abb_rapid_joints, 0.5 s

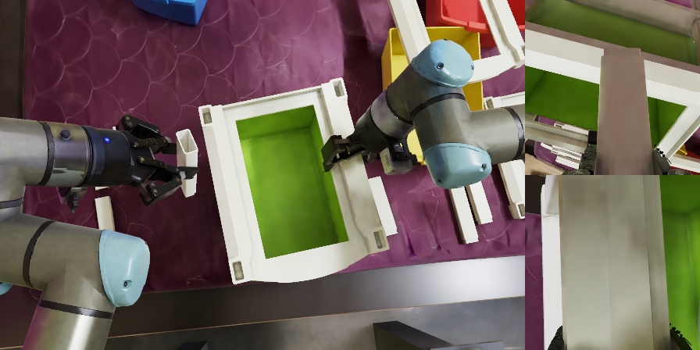R joints 93 -80 100 -98 -70 -3, 472 -98 375, -22 35 -91, -4 93 36, 67. L joints 74 -98 105 -117 -128 45, 465 179 565, 8 -66 -75, 93 32 -18, 39. Camera 299 76 1229, 19 -2 -98, -10 -99 0
T_ROB_R: MoveAbsJ [93.0,-79.9,100.3,-98.4,-69.6,-3.1], vmax, fine, tool0;
T_ROB_R: g_MoveTo 66.7;
T_ROB_L: MoveAbsJ [73.6,-97.9,105.0,-116.6,-127.9,44.8], vmax, fine, tool0;
T_ROB_L: g_MoveTo 38.8;

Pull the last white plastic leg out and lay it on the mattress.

T_ROB_R: g_MoveTo 40.0;
T_ROB_L: MoveAbsJ [78.2,-75.4,100.7,-112.5,-115.9,23.8], vmax, fine, tool0;
T_ROB_L: g_MoveTo 23.9;
